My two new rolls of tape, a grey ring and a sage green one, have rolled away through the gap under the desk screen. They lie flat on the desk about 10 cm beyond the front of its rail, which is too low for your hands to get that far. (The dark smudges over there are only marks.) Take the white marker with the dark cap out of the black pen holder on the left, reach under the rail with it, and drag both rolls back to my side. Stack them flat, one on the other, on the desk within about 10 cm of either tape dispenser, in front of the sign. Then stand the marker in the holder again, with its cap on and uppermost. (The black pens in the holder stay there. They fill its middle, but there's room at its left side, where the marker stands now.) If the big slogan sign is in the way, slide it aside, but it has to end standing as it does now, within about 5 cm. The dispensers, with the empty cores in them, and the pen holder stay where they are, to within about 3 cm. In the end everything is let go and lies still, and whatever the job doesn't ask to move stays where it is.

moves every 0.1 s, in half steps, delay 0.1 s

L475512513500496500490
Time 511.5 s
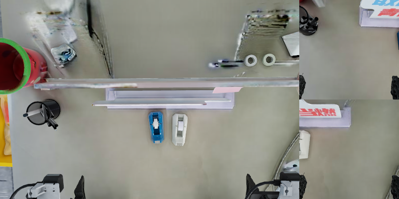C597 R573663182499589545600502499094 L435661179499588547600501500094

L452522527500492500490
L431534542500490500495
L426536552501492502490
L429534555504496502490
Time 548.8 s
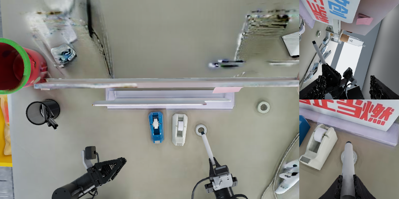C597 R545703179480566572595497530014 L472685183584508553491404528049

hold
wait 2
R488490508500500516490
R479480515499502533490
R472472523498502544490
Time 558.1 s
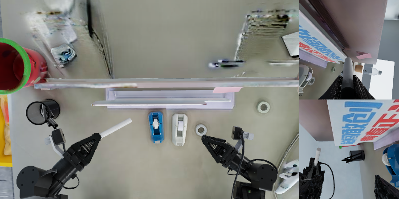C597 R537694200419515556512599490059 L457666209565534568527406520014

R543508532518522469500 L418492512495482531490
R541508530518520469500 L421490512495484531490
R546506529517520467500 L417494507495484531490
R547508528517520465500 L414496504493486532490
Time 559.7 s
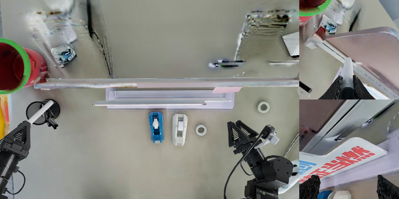C597 R564706211461545580567574491064 L408662218513568572572444541014

R570518509497510447500 L421534475471496540490
R576522509495510444500 L422544466467496541490
R575528505491508442500 L431552456462498542490
R577534501486506443500 L437552451461498541490
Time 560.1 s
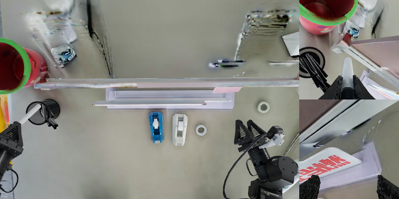C597 R574708212476552582581557487064 L398667216498578563580464547013

R577538498481504443500 L443554454461500538490
R576540496476504444500 L447558459460500534490
R573536496476502447500 L450570487466500521490
R567536493476500450500 L454578510472500510490
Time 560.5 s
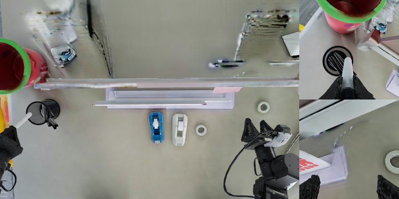C597 R584712211493562578593532482064 L390673212484584551586486550013

R553530492479500460500 L463562515480498504490
R553530492478498461500 L477532507488498502490
R553528495476498463500 L487502498
R546524498480498470500 L493488495
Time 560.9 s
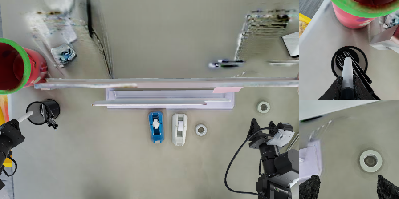C597 R592715210506569572597512481064 L386683215483589542586493551013

R534528506482498479500 L496492493
R522530510487498488500 L498496491
R516532516488498492500 L497498490
R511528517490498495500 L498498491
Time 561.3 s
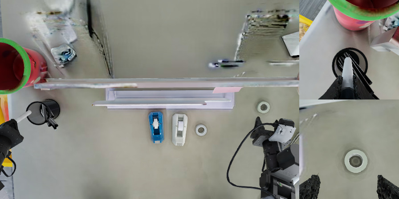C597 R596718211512573567598501481064 L385682215482589542586494551013

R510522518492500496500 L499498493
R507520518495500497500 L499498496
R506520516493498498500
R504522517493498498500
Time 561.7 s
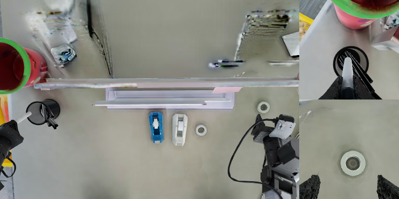C597 R598721213513575565598500481064 L385682214481589541586494551013

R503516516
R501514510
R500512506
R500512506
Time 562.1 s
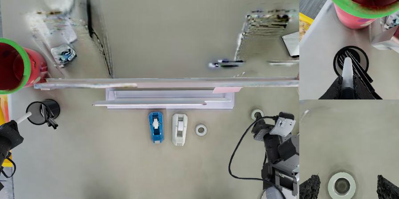C597 R599722214512576564598499482064 L385682214481589541586494551013

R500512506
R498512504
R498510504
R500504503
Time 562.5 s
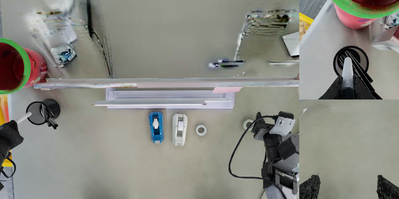C597 R599723214513577563598499482064 L385682214481589541586494551013

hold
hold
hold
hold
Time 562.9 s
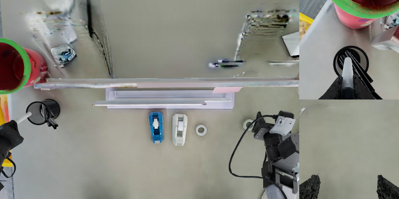C597 R599723214513577563598498482064 L385682214481589541586494551013

hold
R479498478503502500500 L491524502495500497490
R460496455506506500500 L485548504490498495490
R443492433508508501500 L481576508485498492490
R442474428517512501500 L481598511480498488490
R454460442524514498500 L482602513480498488490
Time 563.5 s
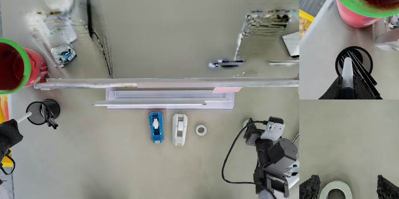C597 R592726206512579560598498482064 L383687215483591538585494552013

R463462453526516499500 L485590513484498490490
R472470461521516500500 L488568510488498492490
R488478479517514501500 L489552509490500495490
R501480492514512501500 L489546509493500495490
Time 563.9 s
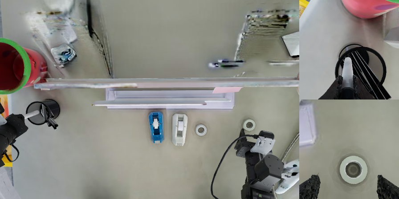C597 R585723198515575564598498479064 L381701216488595529584494553013

R504484499513510502500 L494544505493500495490
R503486497511508501500 L495542504493500495490
R502486499511506501500 L497536505495500497490
R500486497511506501500 L497532505495500497490
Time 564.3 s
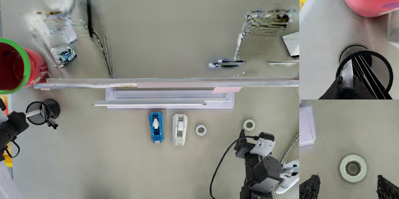C597 R585723198517574565597498477064 L380705216489596527584494554013

R500486500510504502500 L495532504495500497490
R501488502508502501500 L495532504495500497490
R500494503 L496536501493498495490
L497532500495498497490
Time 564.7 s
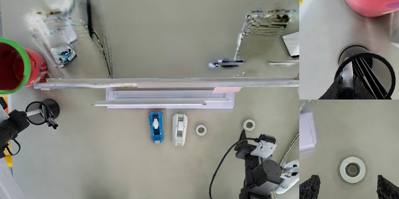C597 R585721197518571568597499475064 L380707217490596526584494554013

L499526498495500497490
L499522498
L499522498
L499522498
L500520497
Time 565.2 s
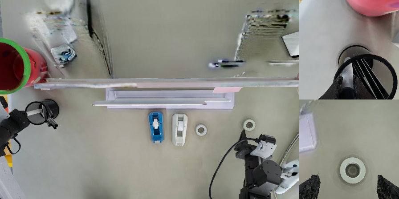C597 R585721198518571568597500475064 L379709217491596525584494554013

L502518499
L502512499
L503508497
L503506497
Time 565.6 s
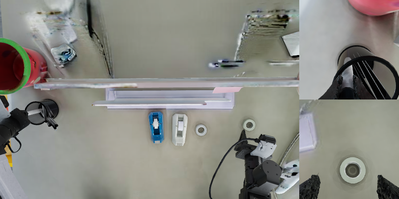C597 R585721197518571568597500475064 L379711217491597524584494554013

L502502496
L502500496
L502500496
L502500496
hold
R505522506491502502500 L499502498
R510546512484502503500 L497504500
R514566520478502505500 L497506500
R517568530477502507500 L497508500499498498490
